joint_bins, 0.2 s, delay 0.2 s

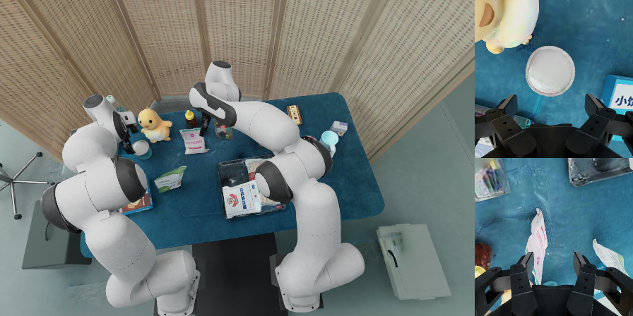R joints 15 40 14 -79 16 112 70, 595 130 189, -27 33 -91, -95 5 30, 50. L joints 16 23 6 -114 -3 136 47, 565 474 128, -1 0 -100, -93 -37 1, 85. Camera 12 -8 1170, 40 -1 -91, -4 -100 -1

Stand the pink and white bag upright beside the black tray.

131 136 127 140 124 125 127 151 128 128 128 128 128 128 128 255
